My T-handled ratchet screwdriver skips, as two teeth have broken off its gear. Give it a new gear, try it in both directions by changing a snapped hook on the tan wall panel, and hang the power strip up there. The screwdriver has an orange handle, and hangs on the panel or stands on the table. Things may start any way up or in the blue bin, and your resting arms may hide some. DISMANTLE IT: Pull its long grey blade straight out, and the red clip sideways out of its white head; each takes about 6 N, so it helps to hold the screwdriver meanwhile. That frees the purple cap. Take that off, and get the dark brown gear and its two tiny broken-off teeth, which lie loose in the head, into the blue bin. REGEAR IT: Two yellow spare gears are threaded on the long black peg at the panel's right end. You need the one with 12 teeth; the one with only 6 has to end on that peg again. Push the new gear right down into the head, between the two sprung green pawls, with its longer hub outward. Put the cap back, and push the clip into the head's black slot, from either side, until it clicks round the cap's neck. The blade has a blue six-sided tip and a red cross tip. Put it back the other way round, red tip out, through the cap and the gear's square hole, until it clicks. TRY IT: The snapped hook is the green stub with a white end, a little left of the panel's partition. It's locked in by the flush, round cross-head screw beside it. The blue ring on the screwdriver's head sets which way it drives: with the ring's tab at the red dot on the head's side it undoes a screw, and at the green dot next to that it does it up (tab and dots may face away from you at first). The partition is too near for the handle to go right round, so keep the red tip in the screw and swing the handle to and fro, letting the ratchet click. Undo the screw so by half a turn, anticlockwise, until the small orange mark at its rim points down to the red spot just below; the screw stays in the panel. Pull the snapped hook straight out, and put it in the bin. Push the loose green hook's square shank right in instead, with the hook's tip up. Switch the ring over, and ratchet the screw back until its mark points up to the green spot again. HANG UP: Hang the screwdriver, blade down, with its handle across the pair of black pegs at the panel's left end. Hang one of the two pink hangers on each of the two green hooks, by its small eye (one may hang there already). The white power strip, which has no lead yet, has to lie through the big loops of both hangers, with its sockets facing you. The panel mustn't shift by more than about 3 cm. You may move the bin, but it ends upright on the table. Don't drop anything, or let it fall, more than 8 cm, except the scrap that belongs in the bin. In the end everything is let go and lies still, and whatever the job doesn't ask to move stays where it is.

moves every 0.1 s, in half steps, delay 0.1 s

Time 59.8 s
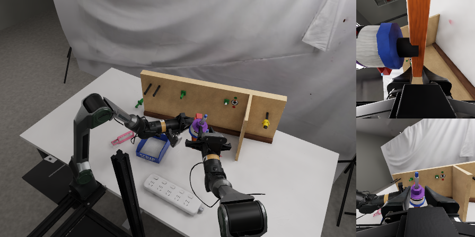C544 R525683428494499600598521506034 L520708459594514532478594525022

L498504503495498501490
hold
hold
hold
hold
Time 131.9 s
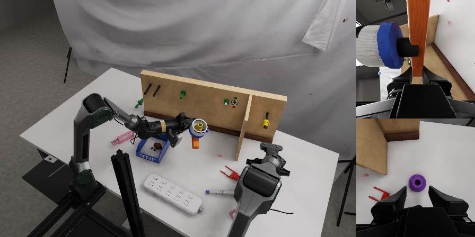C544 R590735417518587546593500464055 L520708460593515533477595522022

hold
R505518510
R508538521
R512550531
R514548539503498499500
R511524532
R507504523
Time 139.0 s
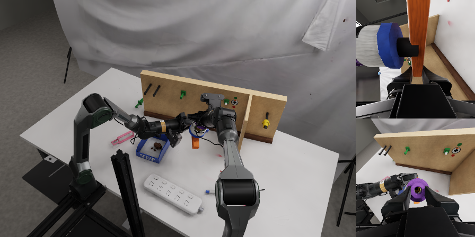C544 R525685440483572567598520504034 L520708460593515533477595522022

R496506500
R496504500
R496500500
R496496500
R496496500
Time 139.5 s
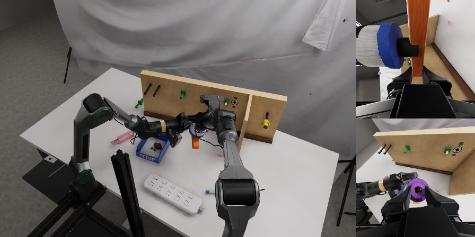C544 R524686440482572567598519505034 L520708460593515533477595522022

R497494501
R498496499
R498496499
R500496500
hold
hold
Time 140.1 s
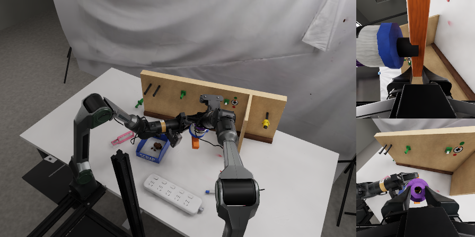C544 R524686440482572567598520505034 L520708460593515533477595522022

hold
R499502502
R496508502
R495514504
R495518504
R495520504
R494522506
R495520504
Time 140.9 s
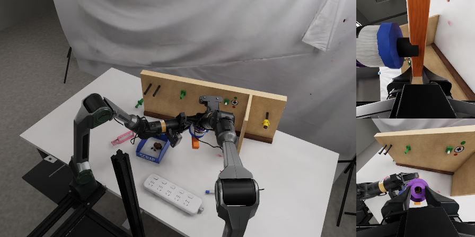C544 R523688441482571568598520505034 L520708460593515533477595522022

R494522506
R494524506
R495520504
R496518502
R498512503
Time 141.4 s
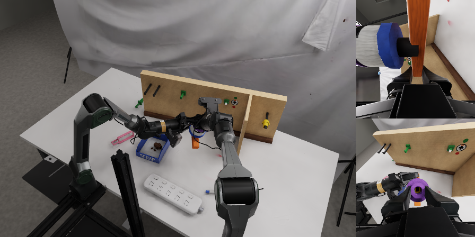C544 R523690442482571568598520505034 L520708460593515533477595522022

R499510502
R497510501
R499510502
R499508502
R499506502
R498504499
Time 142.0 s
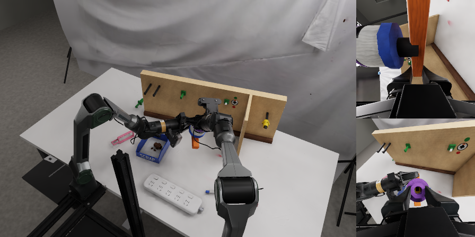C544 R523691442482571568598520505034 L520708460593515534477595522022

R498504499
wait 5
R500502500500500500522
R500502500500500500522
R500502500500500500518
hold
R502494501
R502494501
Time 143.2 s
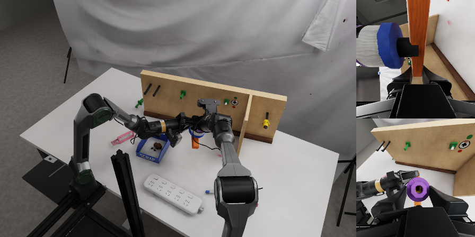C544 R522692442482571568598520505055 L520708460593515534477595522022

R502494501
R508474479
R513456459
R515438439
R522432429498498499500
R551478426487486483490
R578524428479474469490
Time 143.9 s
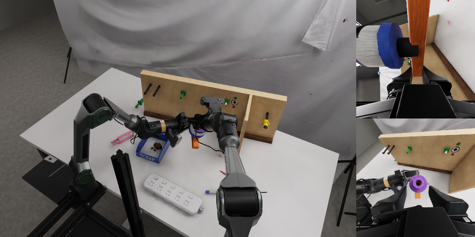C544 R526682432482571568598518507050 L520708460593515534477595522022

R595576443474460461495
R597610458470452461500
R594630475472450469500
R589642484473450475500
R585646479476450481500
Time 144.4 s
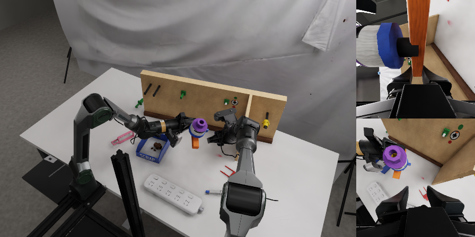C544 R547702425483586549594498535045 L520708460593515534477595522022

R584642473479450488500
R581640462484448492500
R578638456488448497500
R563624449492452502500
R551608449495458504500
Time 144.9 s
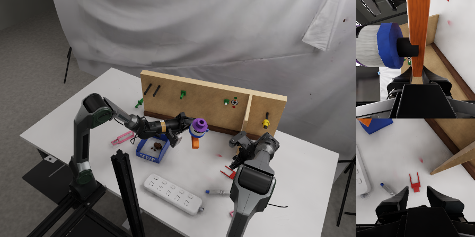C544 R564731418474591532576499565045 L520708460593515534477595522022

R528564465498474503500
R510530483499486502500
R501508494
R497502498
R495502497
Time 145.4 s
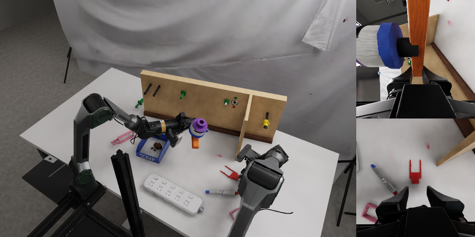C544 R569738414471591529568498573045 L520708460593515534477595522022

R495502497
R495500497
R495500497
R495500497
R497500498
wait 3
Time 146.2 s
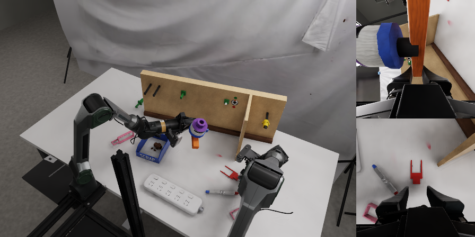C544 R568739414469591528568500574045 L520708460593515534477595522022

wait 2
R492510505496502495500
R484522507492502490500
R485536510492504490500
R489546510495502492500
R494552510497502493500
R495552509
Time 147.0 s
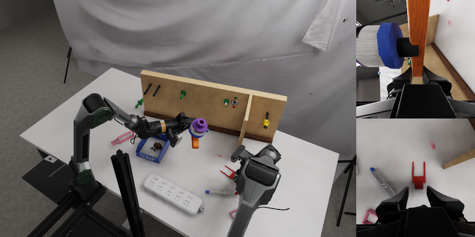C544 R564745416471593524568502573045 L520708460593515534477595522022

R498534508
R498518503
R502506501
R502504501
R502504501
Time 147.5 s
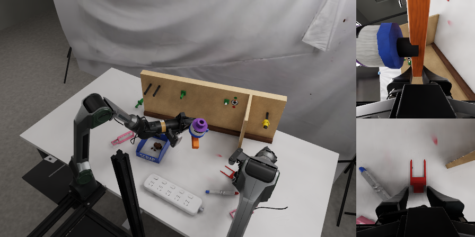C544 R564748417473593524568501573045 L520708460593515534477595522022

R502504501
R501504498
hold
hold
hold
hold
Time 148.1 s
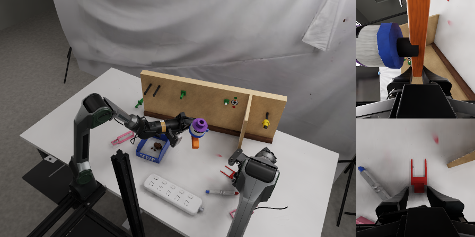C544 R564749416473593524568501573045 L520708460593515534477595522022

R500500500500500500460
R500500500500500500460
R500498500500500500472
R500498500500500500478
R500500500500500500478
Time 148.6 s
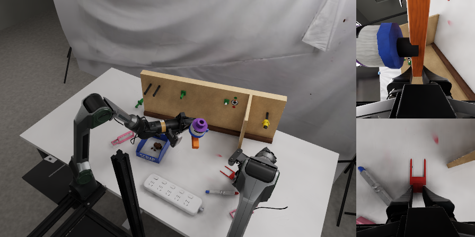C544 R564749416473593524568501573024 L520708460593515534477595522022

R502500501500500500478
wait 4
R502466501
R500434500
R485402493503508499490
R473384484503514499490
R444376469502528501490
R421378453502540504490
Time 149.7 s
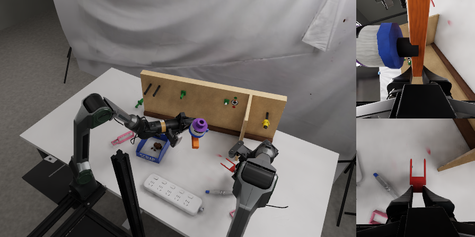C544 R561731416477593530574497567024 L520708460593515534477595522022

R398384453507552509490
R385390462509560512490
R382396464515564521490
R386398464521568527490
R398426479523564535490
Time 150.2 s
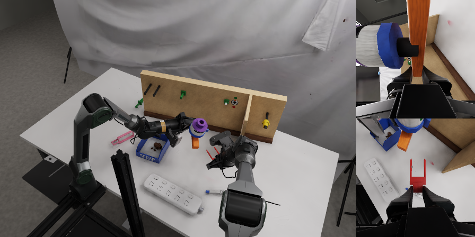C544 R538710408482589542592501538023 L520708460593515534477595522022

R408452494525560540490
R437476520520544533490
R459482541515530525490
R484484542512516512490
R496488537507508504490
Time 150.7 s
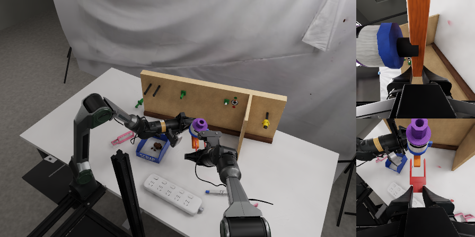C544 R522703409480579558598520506023 L520708460593515534477595522022

R501488526
R501488517
R502490513
R503490511
R503490511
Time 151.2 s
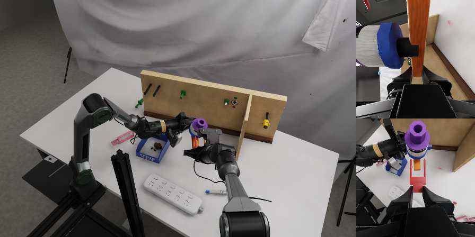C544 R521702412480578559598521505023 L520708460593515534477595522022

R502492508
R502496504
hold
hold
hold
